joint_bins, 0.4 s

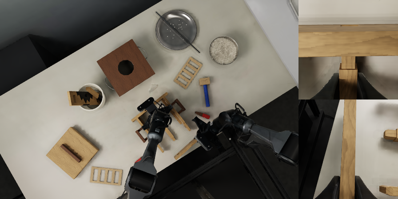R joints 28 73 -19 52 46 -113, 91 -113 73, -11 54 -84, 98 19 -1, 12. L joints -43 120 -80 4 51 -59, 270 -7 17, 8 0 -100, 11 -99 1, 16. Camera 247 52 1331, 8 -5 -100, -52 -86 0

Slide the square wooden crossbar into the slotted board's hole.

159 156 119 168 98 119 0 128 128 128 128 128 128 1
